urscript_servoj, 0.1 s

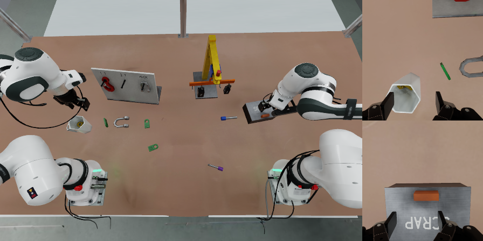R joints -96 52 100 -161 -72 120 -126, 333 -454 90, 2 -5 -100, -17 98 -6, 68. L joints -55 -52 53 -161 48 108 -32, 305 537 182, -6 10 -99, -13 -99 -10, 67. Camera -53 19 935, 36 1 -93, -1 -100 -1
servoj([-1.6834, 0.9021, 1.7378, -2.8014, -1.2501, 2.0984, -2.2013]) # right
rq_move(60) # right
servoj([-0.9645, -0.9125, 0.9254, -2.8120, 0.8363, 1.8894, -0.5657]) # left
rq_move(62) # left

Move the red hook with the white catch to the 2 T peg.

servoj([-1.7553, 0.9521, 1.8348, -2.8079, -1.1593, 2.0430, -2.2692]) # right
servoj([-1.0345, -0.8210, 0.8500, -2.7951, 0.9318, 1.9790, -0.6691]) # left
rq_move(60) # left
